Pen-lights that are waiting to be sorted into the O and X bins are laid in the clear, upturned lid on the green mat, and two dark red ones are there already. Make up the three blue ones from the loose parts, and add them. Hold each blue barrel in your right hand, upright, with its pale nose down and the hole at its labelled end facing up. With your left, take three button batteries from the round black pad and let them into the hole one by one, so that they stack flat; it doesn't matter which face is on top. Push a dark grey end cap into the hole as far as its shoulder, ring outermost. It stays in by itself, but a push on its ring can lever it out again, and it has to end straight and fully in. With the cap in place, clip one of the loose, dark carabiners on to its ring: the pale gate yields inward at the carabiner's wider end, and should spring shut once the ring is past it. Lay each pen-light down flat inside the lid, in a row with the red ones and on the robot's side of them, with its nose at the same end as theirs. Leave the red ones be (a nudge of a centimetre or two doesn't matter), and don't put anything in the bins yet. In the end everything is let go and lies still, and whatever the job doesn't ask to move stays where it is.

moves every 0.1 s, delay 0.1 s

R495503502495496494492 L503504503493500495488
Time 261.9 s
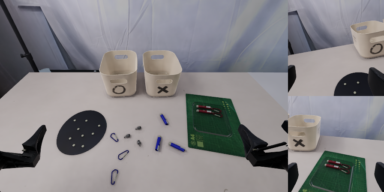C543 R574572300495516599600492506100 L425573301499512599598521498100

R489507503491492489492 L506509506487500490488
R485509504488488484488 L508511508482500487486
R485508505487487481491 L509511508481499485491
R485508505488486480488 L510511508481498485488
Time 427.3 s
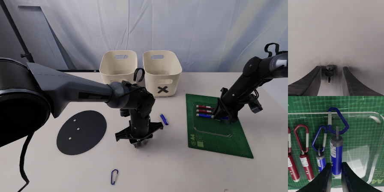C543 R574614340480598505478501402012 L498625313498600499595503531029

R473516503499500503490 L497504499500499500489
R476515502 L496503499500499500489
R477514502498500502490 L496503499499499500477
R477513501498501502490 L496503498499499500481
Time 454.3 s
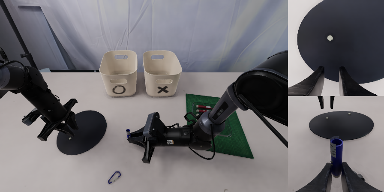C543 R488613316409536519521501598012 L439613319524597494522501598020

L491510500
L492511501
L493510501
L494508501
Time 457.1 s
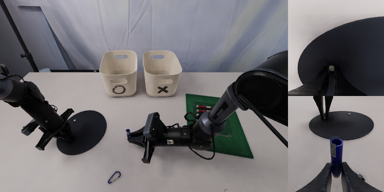C543 R488613316409536519521501598012 L434624317526596492521503598007

L517468504501501501494
L532461502
L541467498
L542472496
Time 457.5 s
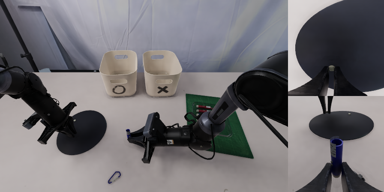C543 R488613316409536519521501598012 L440615319525597494521501598007

L540476496
L540477497
L540477497
L539478497
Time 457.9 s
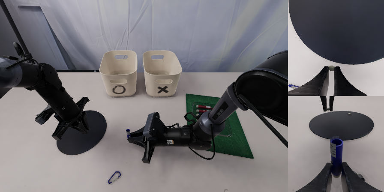C543 R488613316409536519521501598012 L454609318526596493521502598007

L539478497
L539477497
L539477496
L539477496
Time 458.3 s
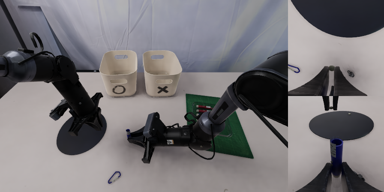C543 R488613316409536519521501598012 L467603317525596493521502598007

L540479495
L537481496
L525487496
L520493496
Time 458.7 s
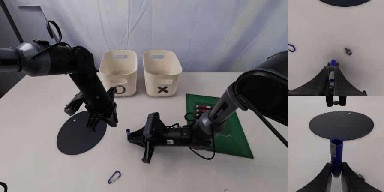C543 R488613316409536519521501598012 L480597317526596494521501598007

L518497495
L519498495
L517499496
L513498497
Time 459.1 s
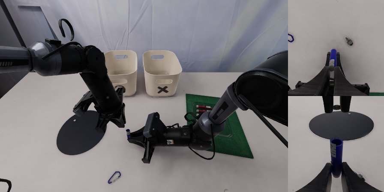C543 R488613316409536519521501598012 L487596315525597493521502598007

L509500499
L507502500
L507503500
L507504501
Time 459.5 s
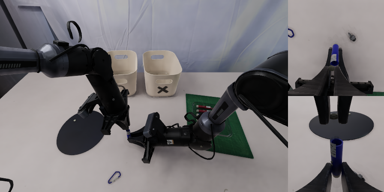C543 R488613316409536519521501598012 L489597314524597491521503598007

L508504501
L505503501
L503501501
L502499501
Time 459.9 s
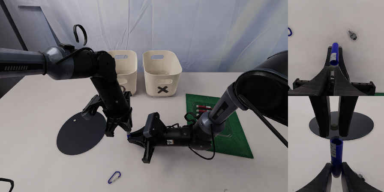C543 R488613316409536519521501598012 L491599314524597492522503598007

hold
hold
hold
hold
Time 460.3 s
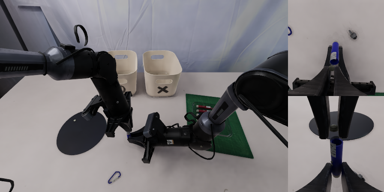C543 R488613316409536519521501598012 L492599313524597492521503598007

L500499502
hold
hold
hold
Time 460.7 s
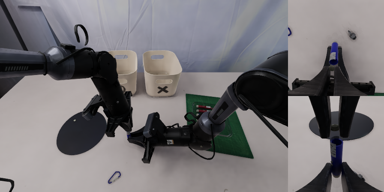C543 R488613316409536519521501598012 L492599314524597492521502598007

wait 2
L501503500
L501506500
L502507499
L501508498
L500510497
L499508496
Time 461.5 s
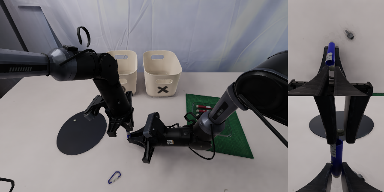C543 R488613316409536519521501598012 L492600315524597494521501598007

L500506496
L500504496
L500503496
L499503496
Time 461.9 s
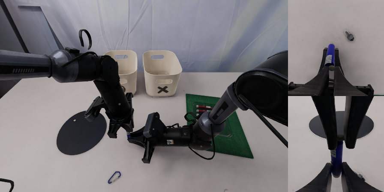C543 R488613316409536519521501598012 L492602315524597494521501598007

L499502496
L500502497
L500501498
hold
hold
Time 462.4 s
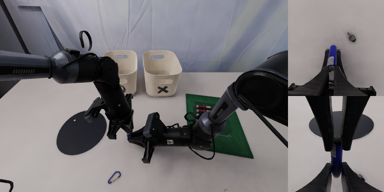C543 R488613316409536519521501598012 L492602314523597493521502598007

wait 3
L500500500
L501500500
L501500500
L501499500
L500499500500499500514
L500500500500499500507
hold
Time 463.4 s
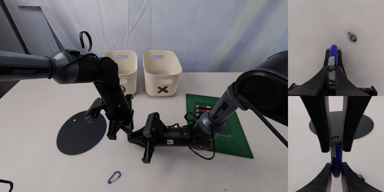C543 R488613316409536519521501598012 L492602314523597493521502598013

hold
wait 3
L493494501
L486489503
L473489506
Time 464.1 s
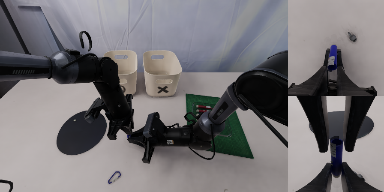C543 R488613316409536519521501598012 L492602314524597493521502598014

L462492509501501500500
L463496508
L464501510500501501500
L463505512499501502500
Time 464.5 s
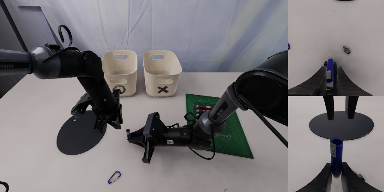C543 R488613316409536519521501598012 L482600318524597495519500598014

L462507514
L460509515498501502505
L459512515497501502505
L460513514496501501500
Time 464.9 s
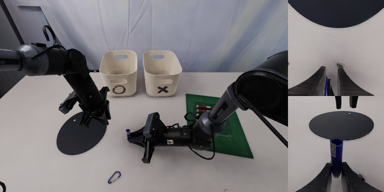C543 R488613316409536519521501598012 L470602323523597496518500598017

L460512515497501501500
L460511516
L462509517
L462509518
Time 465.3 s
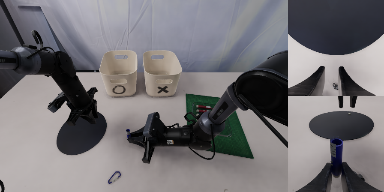C543 R488613316409536519521501598012 L457606328523597493516503599018

L461510518499503499500
L461510517499503499500
L461510517500503499500
L465508515501503499500
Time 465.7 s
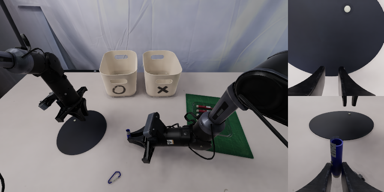C543 R488613316409536519521501598012 L444610334524597493517503599018

L469507513501503499500
L474505511500503499500
L482503507500503499500
L488505504500503499500
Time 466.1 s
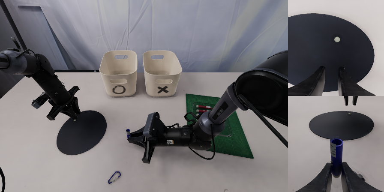C543 R488613316409536519521501598012 L435613339525597494518502598018

L491508503
L492509503
L493508504
L493507506
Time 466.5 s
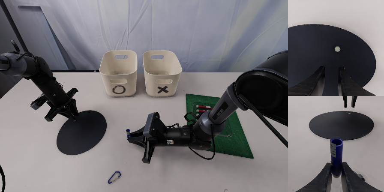C543 R488613316409536519521501598012 L433616339525596492520503598018

L493507506
L493506506
L494505506501502500500
L495503505
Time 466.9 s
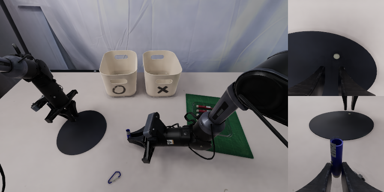C543 R488613316409536519521501598012 L431619339525596492520503598018

L496501504
L496500503
L496499504
L496499504
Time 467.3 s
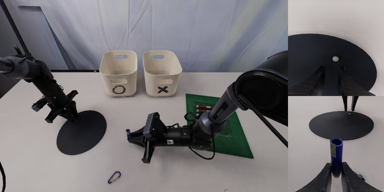C543 R488613316409536519521501598012 L431619340525596492521503598018

L497499503
hold
hold
hold
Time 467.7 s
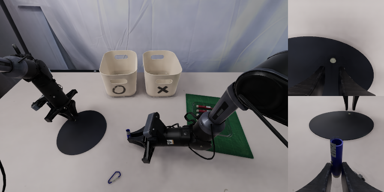C543 R488613316409536519521501598012 L430619341525596493521502598018

hold
L501507499
L501514498
L501517498
L502517497
L502511498
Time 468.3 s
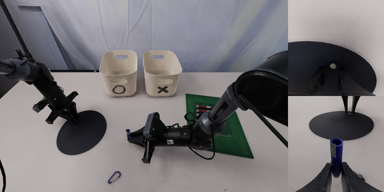C543 R488613316409536519521501598012 L430623341525597492522502598018

L502506498
L503505497500500499493
L503505497499500499493
L503505497499499499492
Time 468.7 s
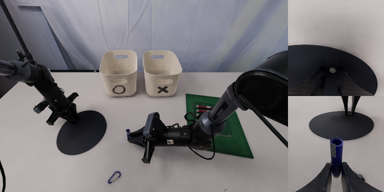C543 R488613316409536519521501598012 L430624341525597492522502598014

L502505498500499500495
L503505499500499500491
L503505500500500500492
L503492501500500500494
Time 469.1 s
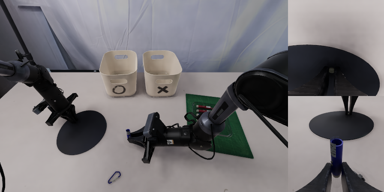C543 R488613316409536519521501598012 L430624340526596492521503598007

L503478501500500500493
L517469495500500500493
L530462489
L537466482
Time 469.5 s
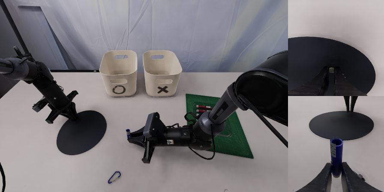C543 R488613316409536519521501598012 L432619340526596493521501598007

L539474477
L536480477
L536481477
L537481478
